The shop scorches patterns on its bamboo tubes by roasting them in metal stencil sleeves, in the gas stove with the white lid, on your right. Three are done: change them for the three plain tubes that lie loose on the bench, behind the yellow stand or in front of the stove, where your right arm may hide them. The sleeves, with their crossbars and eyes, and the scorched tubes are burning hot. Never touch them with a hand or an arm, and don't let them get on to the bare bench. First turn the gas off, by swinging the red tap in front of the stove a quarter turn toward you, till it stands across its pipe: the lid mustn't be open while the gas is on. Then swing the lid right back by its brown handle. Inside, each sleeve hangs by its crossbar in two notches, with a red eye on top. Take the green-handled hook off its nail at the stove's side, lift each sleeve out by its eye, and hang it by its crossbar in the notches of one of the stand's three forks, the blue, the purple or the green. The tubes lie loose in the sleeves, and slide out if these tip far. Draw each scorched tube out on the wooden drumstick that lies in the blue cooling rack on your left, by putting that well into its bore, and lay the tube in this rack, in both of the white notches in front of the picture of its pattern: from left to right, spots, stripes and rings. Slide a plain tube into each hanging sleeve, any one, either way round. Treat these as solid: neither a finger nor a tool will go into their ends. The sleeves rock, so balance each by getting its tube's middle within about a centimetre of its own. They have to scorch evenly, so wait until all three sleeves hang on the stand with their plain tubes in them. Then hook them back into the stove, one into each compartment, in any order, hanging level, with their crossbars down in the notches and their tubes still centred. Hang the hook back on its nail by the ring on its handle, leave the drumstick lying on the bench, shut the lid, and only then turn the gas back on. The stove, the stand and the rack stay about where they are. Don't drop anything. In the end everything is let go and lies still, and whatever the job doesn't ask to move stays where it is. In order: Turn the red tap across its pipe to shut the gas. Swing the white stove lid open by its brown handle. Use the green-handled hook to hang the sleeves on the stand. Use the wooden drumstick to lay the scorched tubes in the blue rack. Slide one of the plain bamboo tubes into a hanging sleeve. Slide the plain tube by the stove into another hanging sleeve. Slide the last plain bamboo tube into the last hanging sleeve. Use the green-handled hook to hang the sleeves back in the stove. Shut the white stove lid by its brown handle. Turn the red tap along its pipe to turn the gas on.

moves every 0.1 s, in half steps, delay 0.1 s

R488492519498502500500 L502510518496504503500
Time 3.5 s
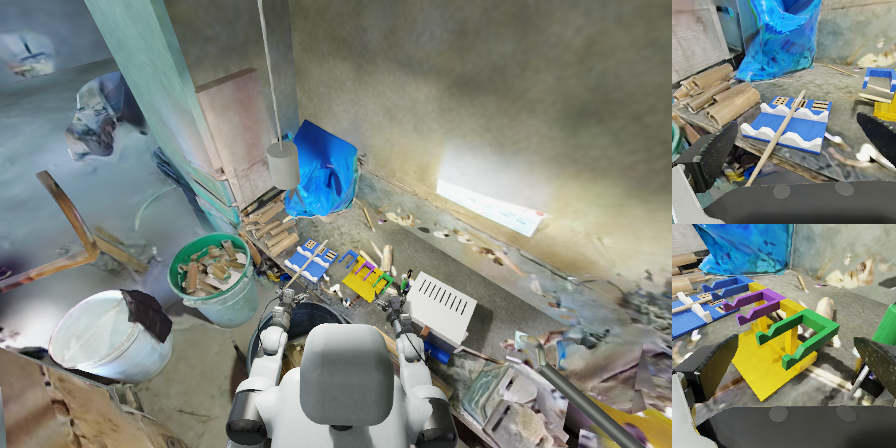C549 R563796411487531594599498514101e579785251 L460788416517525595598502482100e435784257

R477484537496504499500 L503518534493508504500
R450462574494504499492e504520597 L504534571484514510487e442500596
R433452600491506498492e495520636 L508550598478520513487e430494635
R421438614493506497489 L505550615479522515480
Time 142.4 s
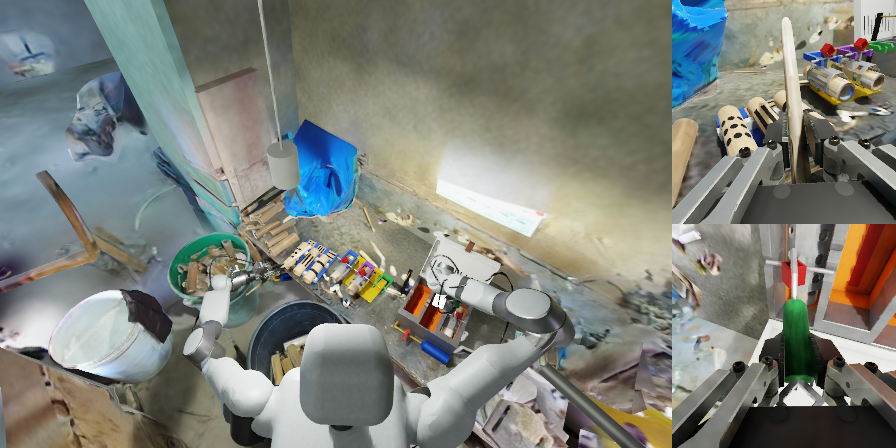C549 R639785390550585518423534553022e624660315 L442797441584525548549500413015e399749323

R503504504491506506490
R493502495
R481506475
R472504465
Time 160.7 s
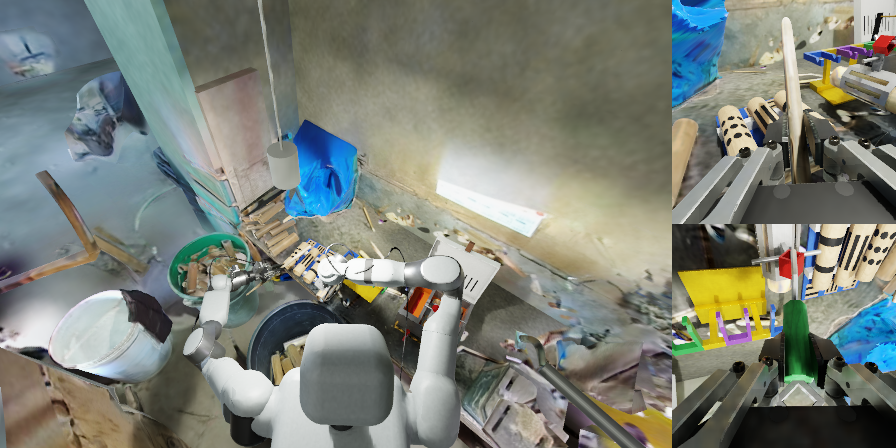C549 R511766418510580559420472553022e586672351 L442797441584525548549500413015e399749323

R574404442495498487490e559434449
R583408436493498485490
R597426437492498483490
R611442444492500483490e558436425
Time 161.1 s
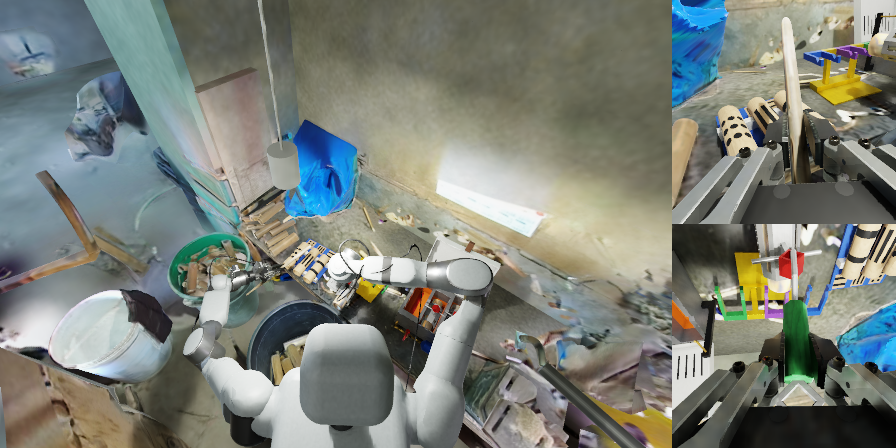C549 R529749405519582554417484554022e597661340 L442797441584525548549500413015e399749323

R624470448490502482490e556444423
R634480456490502480490
R638492455488502480490
R636494458488502480490
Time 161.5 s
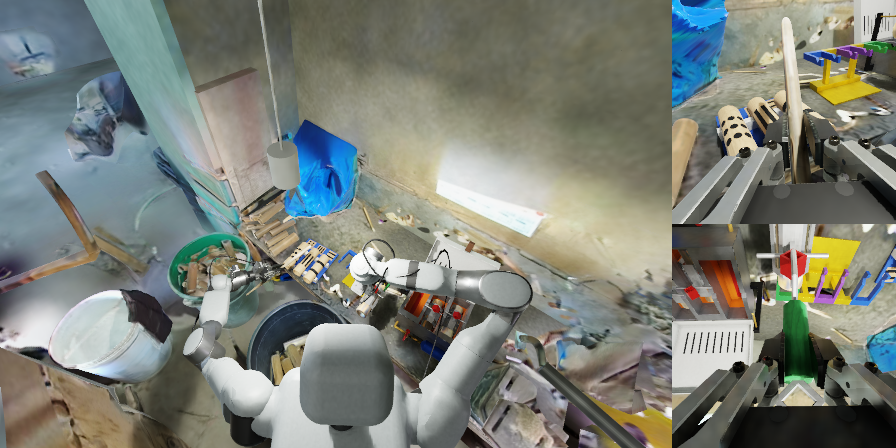C549 R556745395531583546417500556022e609653326 L442797441584525548549500413015e399749323

R631496463488504482490e545478430
R627496470490504482490e536474429
R616492501492502483490
R604496528493502487490
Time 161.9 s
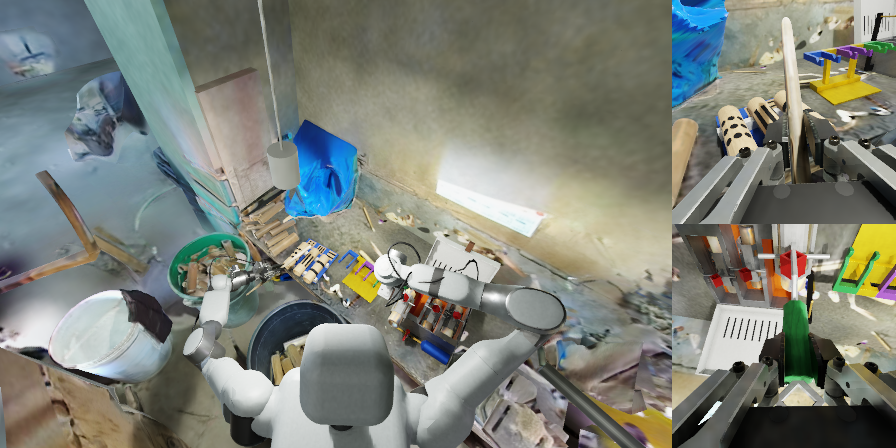C549 R582745390542582538418516555022e617651316 L442797441584525548549500413015e399749323

R592496569494504489490e488488500
R583496597494502491490e466480521
R573500597498502490490
R564510583498504492490
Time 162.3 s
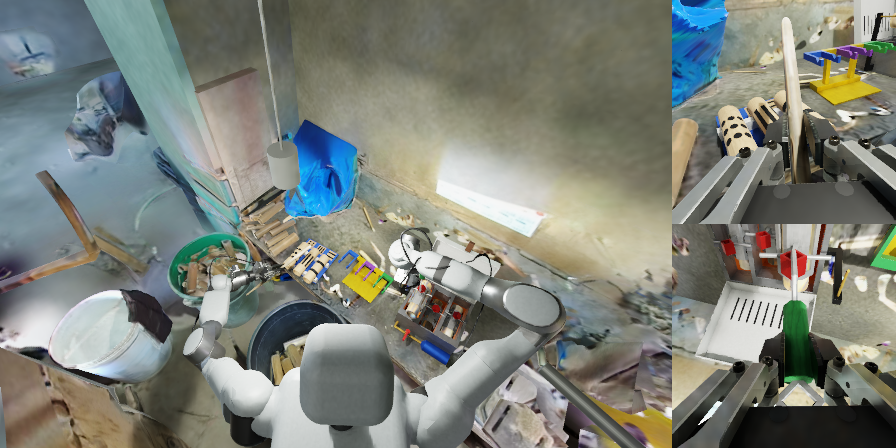C549 R598745406547581535420523555022e616651317 L442797441584525548549500413015e399749323

R539536551
R527550533e470498531
R513544514e468488521
R513524503
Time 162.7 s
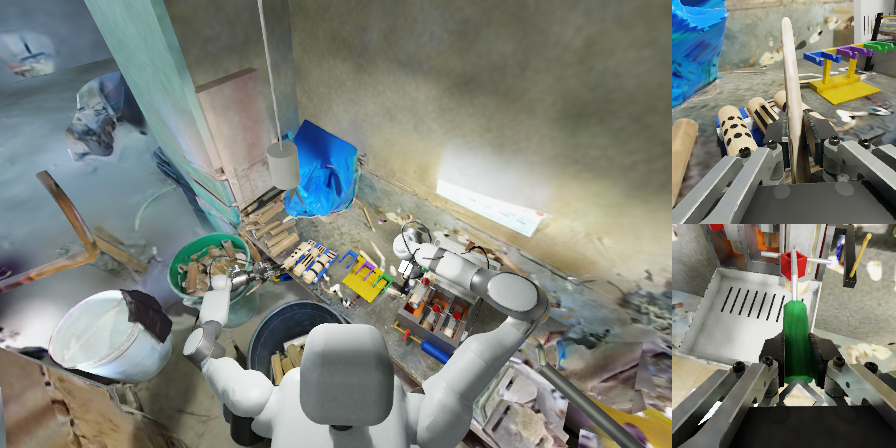C549 R603754413548581534420525555022e612652323 L442797441584525548549500413015e399749323

R507510503
R504502501
hold
R502496502
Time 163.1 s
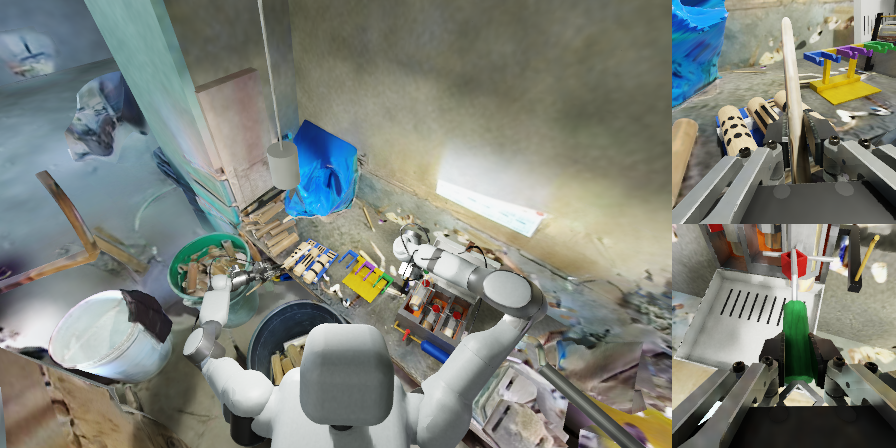C549 R604755413549581534421525555022e611652324 L442797441584525548549500413015e399749323

R502496502
R502496502
hold
hold
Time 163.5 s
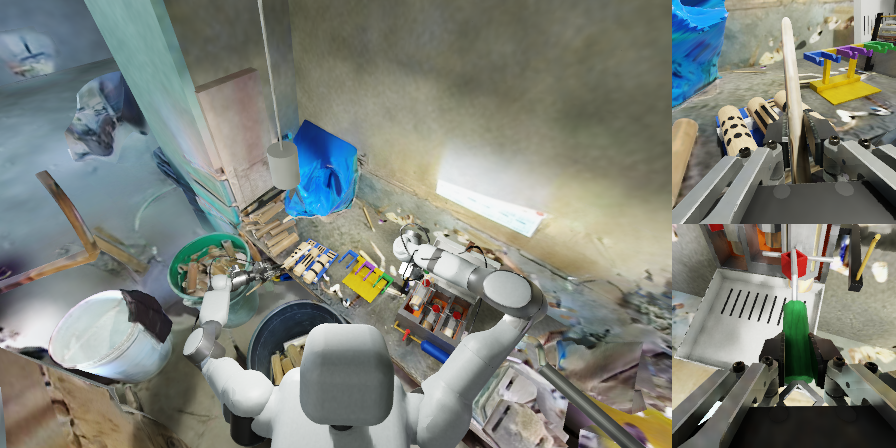C549 R604755414549580534421525555022e610652324 L442797441584525548549500413015e399749323

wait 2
R498512498
R498526498
R497556496
R499574496e488522531
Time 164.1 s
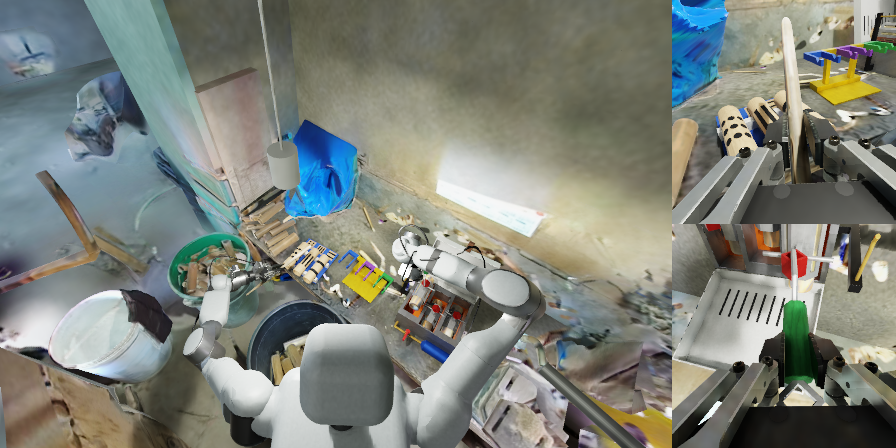C549 R604759414549580535421524556022e610653326 L442797441584525548549500413015e399749323

R498584492e487528535
R501584494
R501574494
R501564496
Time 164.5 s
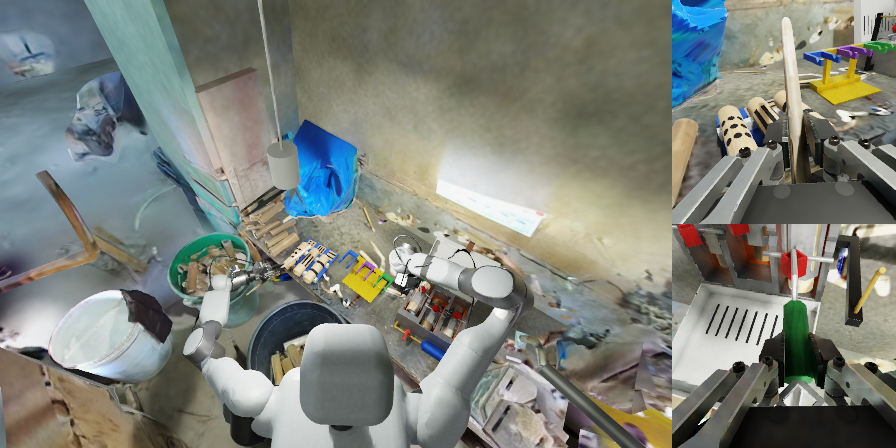C549 R603775413549580534421525555022e608658332 L442797441584525548549500413015e399749323

R500544500
R500534498
R502522500496502501490
R504518501493502504490
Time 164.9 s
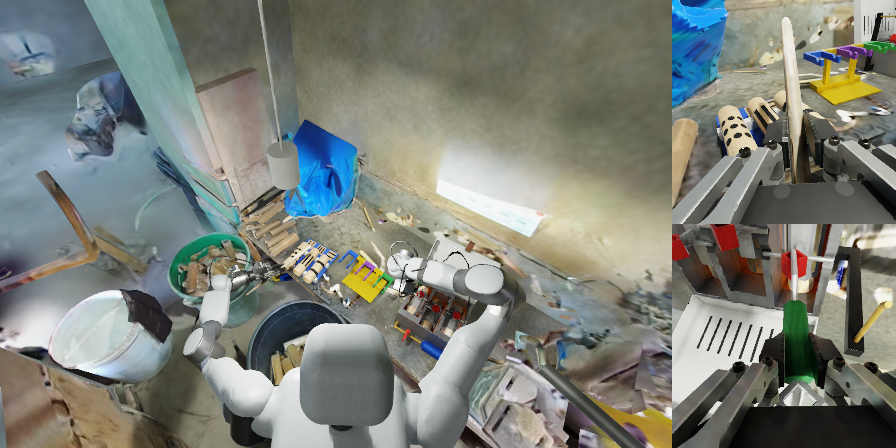C549 R604782413549581533421526555022e607662335 L442797441584525548549500413015e399749323

R505512505487504509490
R506514507482506512490
R509510513484508513490
R509510513486508513490e508526509
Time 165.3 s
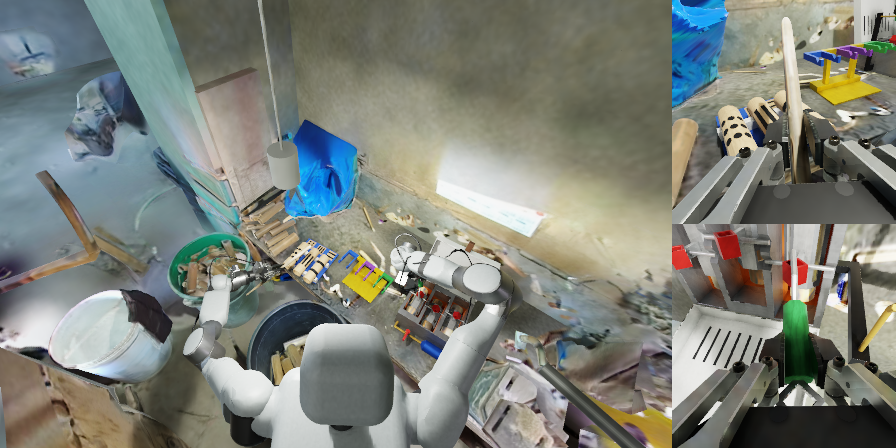C549 R605784415544587522421526555022e607665337 L442797441584525548549500413015e399749323

R500508500489504508490
R492506491495502505490
R481506475
R474506462
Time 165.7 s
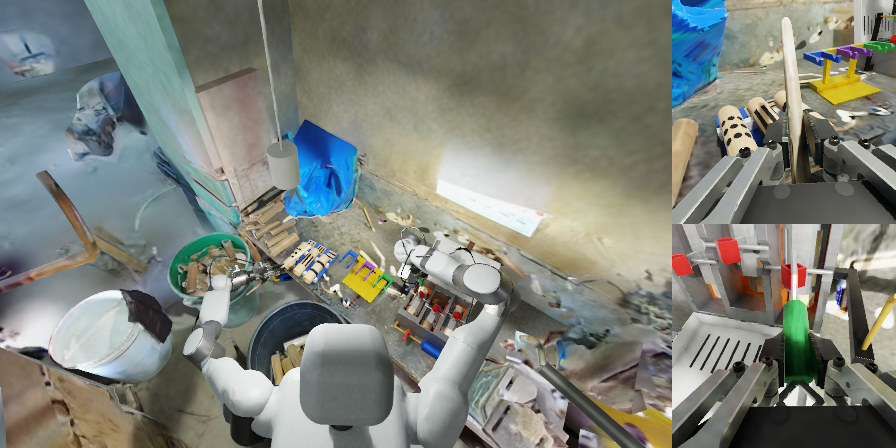C549 R604784414542589518421526556022e608666337 L442797441584525548549500413015e399749323

R474506464
R478506472
R487504484
R492504491
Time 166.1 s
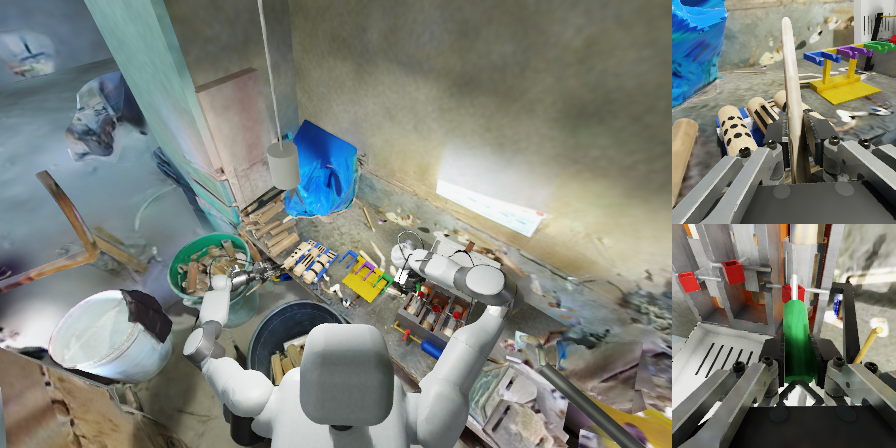C549 R601785409541589518421526555022e609665336 L442797441584525548549500413015e399749323

R497502495
R497504495
R498502498
hold
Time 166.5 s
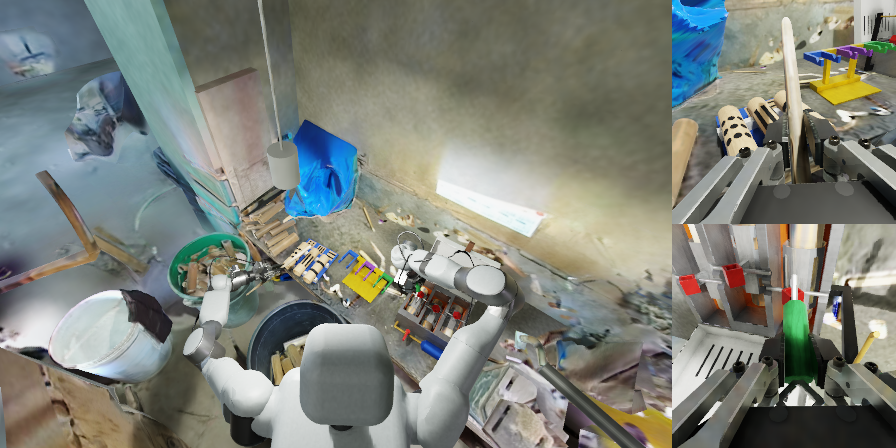C549 R600785408541590517421526555022e609665335 L442797441584525548549500413015e399749323

R498502498
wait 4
R483496497506500501490
R467488497515500503490
R434486499528496508490
R416488501539494510490
R424522497533494510490
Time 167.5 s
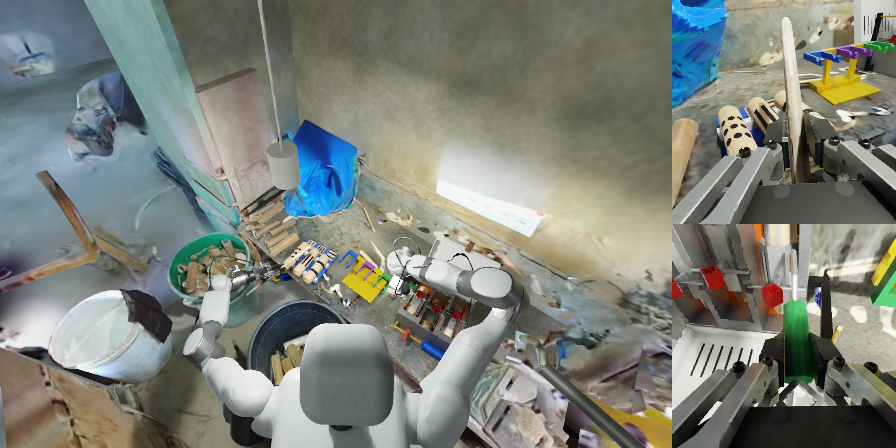C549 R590782410537586536420510559022e611664334 L442797441584525548549500413015e399749323

R444550497523496512490
R480572502509498506490e509550523
R504578507e502554528
R517558521
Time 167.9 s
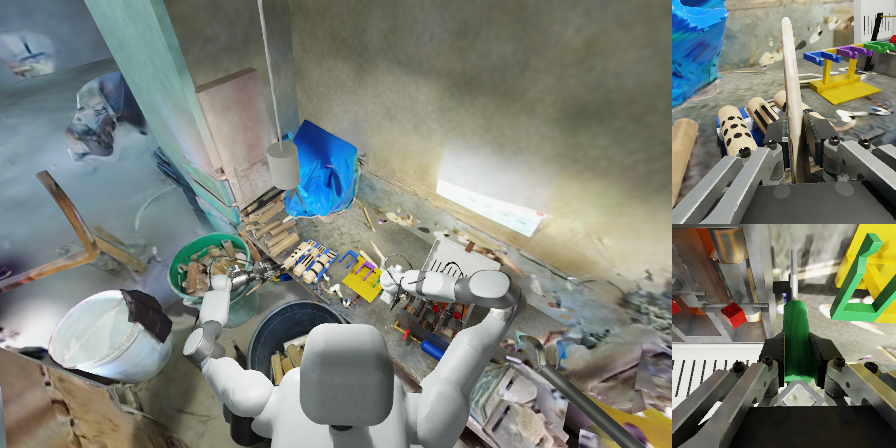C549 R583794411532583545418500558022e612670336 L442797441584525548549500413015e399749323

R523534530
R525518532
R524516528
R522510526
